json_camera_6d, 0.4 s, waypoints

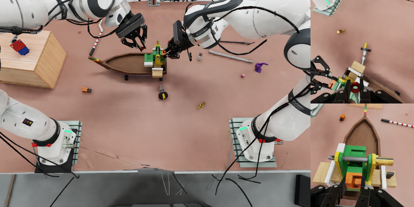R 55 -273 1032, -71 27 65, -1 -93 38, 29. L -62 -265 886, 42 56 72, -83 55 6, 20. Camera 1027, 0 -37 -93
{"right": {"position": [0.055, -0.273, 1.032], "rotation": [-0.708, -0.262, -0.656, -0.006, -0.926, 0.377], "gripper": 0.029}, "left": {"position": [-0.062, -0.265, 0.886], "rotation": [0.360, 0.624, -0.693, -0.835, 0.548, 0.059], "gripper": 0.020}}

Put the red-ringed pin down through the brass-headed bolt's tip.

{"right": {"position": [0.055, -0.273, 1.032], "rotation": [-0.708, -0.263, -0.655, -0.004, -0.926, 0.377], "gripper": 0.000}, "left": {"position": [-0.023, -0.295, 0.874], "rotation": [0.401, 0.317, -0.859, -0.666, 0.745, -0.037], "gripper": 0.000}}
